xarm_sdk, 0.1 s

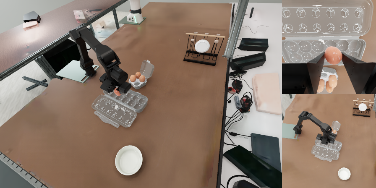R 347 -133 81, -4 2 -100, -99 15 5, 41. Camera 752 -531 651, -35 56 -75, 90 42 -11
arm.set_servo_cartesian([347.1, -132.9, 80.9, 177.3, 0.8, -98.6])
arm.set_gripper_position(404)

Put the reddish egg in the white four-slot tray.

arm.set_servo_cartesian([347.8, -131.3, 81.9, 177.4, 0.8, -98.3])
arm.set_gripper_position(360)
